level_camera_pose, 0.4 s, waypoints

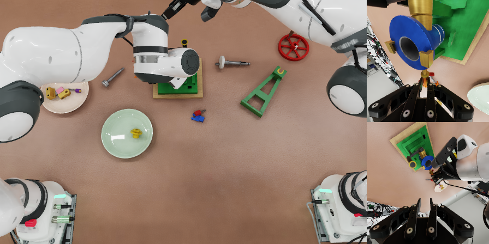R -76 755 639, -68 73 -6, -34 -39 -86, 31. L -168 925 546, -50 76 41, 2 48 -88, 17. Camera 1039, -2 94 33, 100 2 0
R481689410432573494466461414031 L458731386450576541502548412017

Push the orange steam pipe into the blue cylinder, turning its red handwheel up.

R481689410432573494466461414030 L458732387449576540502547412000
